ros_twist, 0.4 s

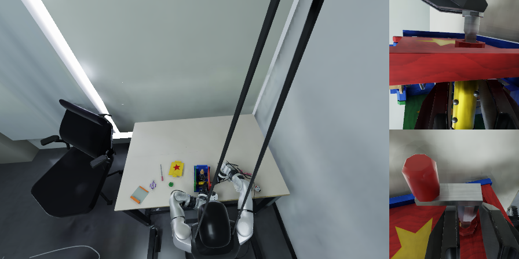R 322 -73 54, -21 44 -87, -96 7 26, 15. L 313 -18 51, 91 -29 -28, -31 -5 -95, 20. Camera -77 75 1094, 65 -4 -76, -9 -100 -2

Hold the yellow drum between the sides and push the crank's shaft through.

right_twist: {linear: {x: 0.002, y: 0.016, z: 0.001}, angular: {x: 0.00, y: 0.00, z: 0.00}}
right_gripper: {position: 0.011}
left_twist: {linear: {x: 0.001, y: 0.000, z: 0.001}, angular: {x: 0.01, y: -0.01, z: 0.00}}
left_gripper: {position: 0.016}
